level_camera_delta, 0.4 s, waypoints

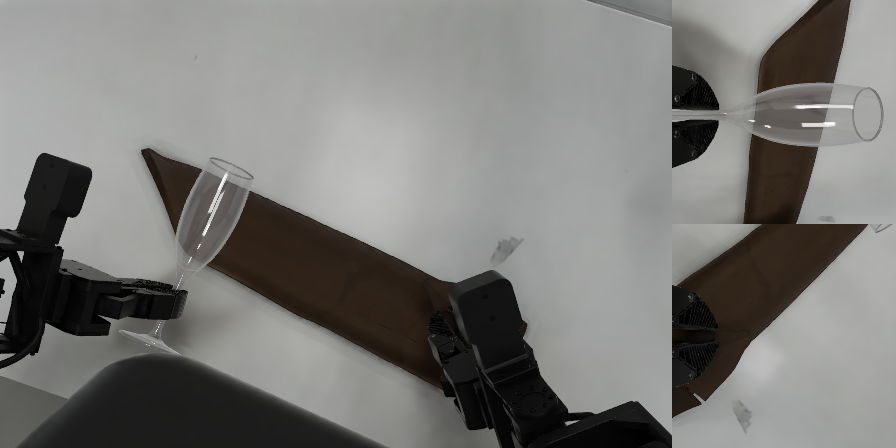R 122 869 49, -18 87 46, 93 0 36, 9. L -180 872 75, 54 84 4, 80 -50 -34, 8. Camera 966, 0 98 18, 100 0 0

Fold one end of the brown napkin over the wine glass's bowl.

R498496503501500501491 L500500500500500500492
